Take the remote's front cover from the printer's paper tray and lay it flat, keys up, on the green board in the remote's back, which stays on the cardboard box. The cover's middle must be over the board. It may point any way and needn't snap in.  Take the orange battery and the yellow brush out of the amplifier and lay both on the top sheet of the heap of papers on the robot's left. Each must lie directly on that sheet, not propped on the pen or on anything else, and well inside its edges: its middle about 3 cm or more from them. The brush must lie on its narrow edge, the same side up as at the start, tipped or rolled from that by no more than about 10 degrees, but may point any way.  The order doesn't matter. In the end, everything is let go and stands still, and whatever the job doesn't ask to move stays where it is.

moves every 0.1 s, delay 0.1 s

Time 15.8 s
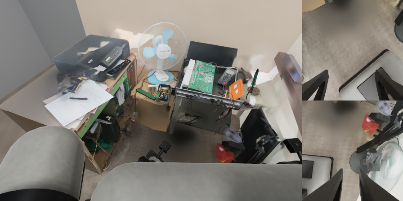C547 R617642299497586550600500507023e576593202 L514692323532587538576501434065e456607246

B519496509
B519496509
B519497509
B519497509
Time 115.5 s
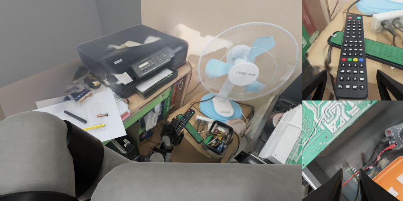C547 R658603269496587550600499509023e585586204 L542680367555538575581501441070e497597278

L500502499
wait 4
L499499498
L497498496
L496496494499501501500
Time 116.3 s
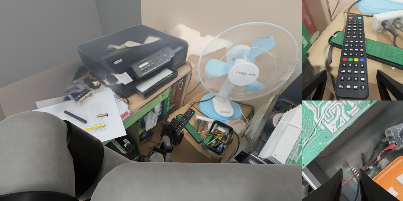C547 R658603269496587550600499509023e585586204 L542679367554538575581501441070e497596278

L496495493
L495495493498501501500
L496496493
L496496492498500501500
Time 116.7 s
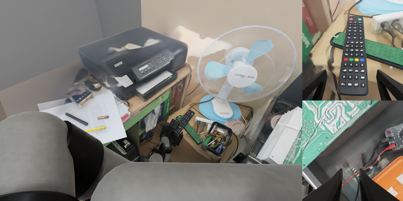C547 R656609268496587550600499509023e582590203 L540684366555539574580501440070e495600278

L495497491
L495498490498500501500
L494498491498501501500
L495497491498501501500
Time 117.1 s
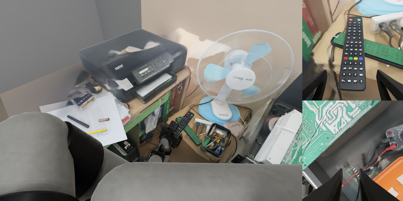C547 R655614270495587550599500511023e582591203 L537686363553540575582501442070e494600275

L495497491497500501500
L496497490
L496498490498501501500
L496501492
